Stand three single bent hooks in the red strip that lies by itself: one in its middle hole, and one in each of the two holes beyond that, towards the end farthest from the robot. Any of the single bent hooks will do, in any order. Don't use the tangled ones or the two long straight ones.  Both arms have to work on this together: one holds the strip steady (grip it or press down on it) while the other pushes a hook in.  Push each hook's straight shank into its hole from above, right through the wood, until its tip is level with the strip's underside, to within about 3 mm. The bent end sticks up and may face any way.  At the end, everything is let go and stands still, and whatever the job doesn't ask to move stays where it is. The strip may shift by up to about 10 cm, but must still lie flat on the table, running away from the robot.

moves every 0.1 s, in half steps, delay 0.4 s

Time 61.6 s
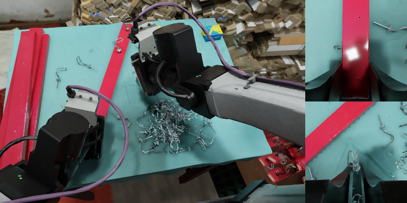C562 R498619330446557562578505563012 L473632298513562577598501482038

R432406551565514555490
R434406549555512547490
R435406546546510540490
R462418537534510528490
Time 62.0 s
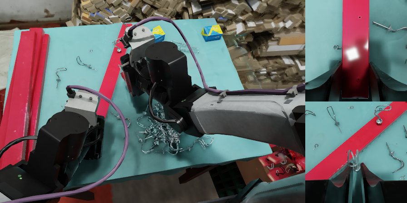C562 R488619334440534573578505562012 L473632298513562577598501482038

R481430530524508522490
R499448518517508513490
R501456516514506512490
R502466512510504508490
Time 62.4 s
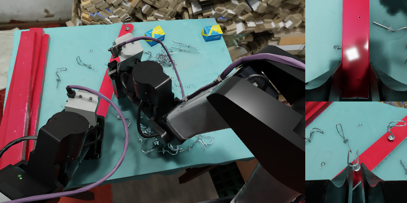C562 R479619337439517577579505561012 L473632298513562577598501482038

R504474509509504506490
R505478507507504507490
R507482505507504505490
R507484505507504505490
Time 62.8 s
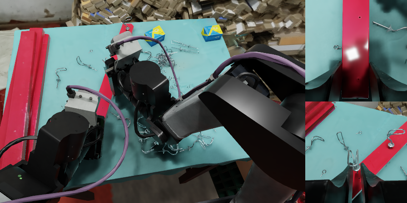C562 R479618338440515578580505560012 L473632298513562577598501482038

R507486505505504503490
R505486507505504503490
R503482508507504505490
R502480510507502505490
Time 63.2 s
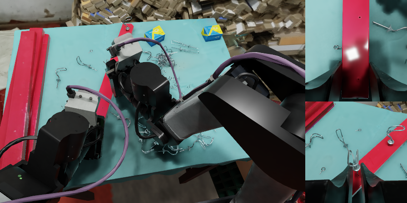C562 R480620337440517578580505560012 L473632298513562577598501482038

R502480510507502505490
R500478510507502505490
R500478510507502505490
R500478510507502505490
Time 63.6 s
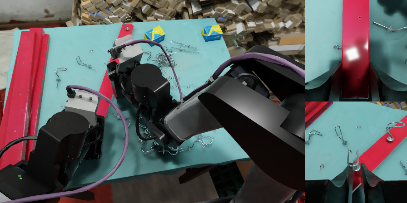C562 R480621336441518578580504560012 L473632298513562577598501482038

R500478510507502505490
R499478508507502505490
R499480508507502505490
R499482506505502503490
R499486506
R499490504
R498490502
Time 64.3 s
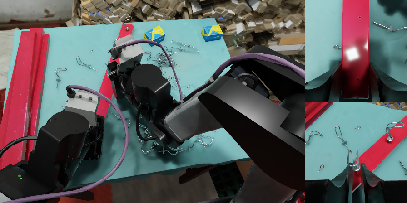C562 R480620337441517579580505559012 L473632298513562577598501482038

R496490503
R496490503
R498490502
R498492502
R498494500
R498494500
R500494500
